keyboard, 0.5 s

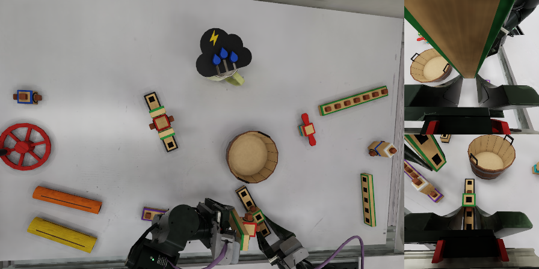R 271 660 -279, -46 43 78, 86 0 51, 31. L 168 599 -233, 96 26 -9, -10 1 -99, 31. Camera 702, 16 98 -6, 99 -16 0

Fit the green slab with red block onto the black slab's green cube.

R> d10 r4 w10 q20 x11 L> x11
